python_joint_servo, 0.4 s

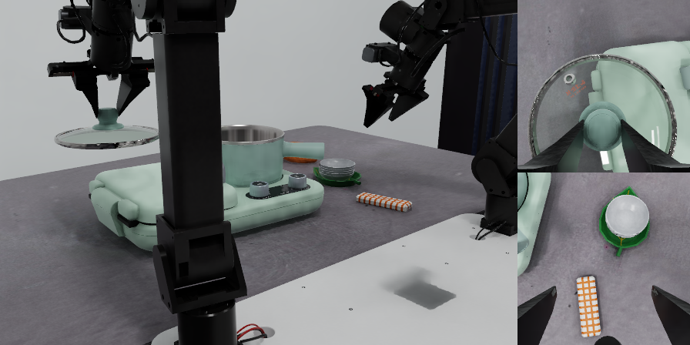R joints 7 57 52 -55 0 0, 247 -274 163, 49 6 -87, 13 -99 0, 87. L joints -12 88 87 -58 -2 -1, 376 228 217, 47 -9 -88, -19 -98 0, 32. Camera -440 593 361, 75 -61 -27, -63 -78 0
right.servo_j([0.128, 0.993, 0.913, -0.953, -0.001, -0.006])
right.gripper.move(0.087)
left.servo_j([-0.206, 1.533, 1.515, -1.018, -0.029, -0.017])
left.gripper.move(0.032)

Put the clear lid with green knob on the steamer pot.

right.gripper.move(0.088)
left.servo_j([-0.339, 1.595, 1.598, -1.017, -0.029, -0.025])
left.gripper.move(0.020)
